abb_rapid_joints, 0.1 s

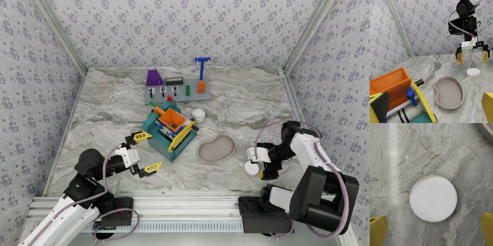R joints -18 71 37 -62 -20 -111, 155 -298 60, 0 35 -94, 100 3 0, 85. L joints -33 17 12 5 36 15, 142 102 243, 38 -92 -1, -90 -37 -24, 85. Camera -112 -3 855, 50 1 -86, 0 -100 -1
T_ROB_R: MoveAbsJ [-17.6,71.0,36.9,-62.3,-19.8,-110.8], vmax, fine, tool0;
T_ROB_R: g_MoveTo 85.2;
T_ROB_L: MoveAbsJ [-33.1,17.4,12.1,5.0,36.2,14.7], vmax, fine, tool0;
T_ROB_L: g_MoveTo 85.3;

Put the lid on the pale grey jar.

T_ROB_R: g_MoveTo 83.9;
T_ROB_L: MoveAbsJ [-32.2,16.1,10.9,11.4,38.6,12.6], vmax, fine, tool0;
T_ROB_L: g_MoveTo 86.0;
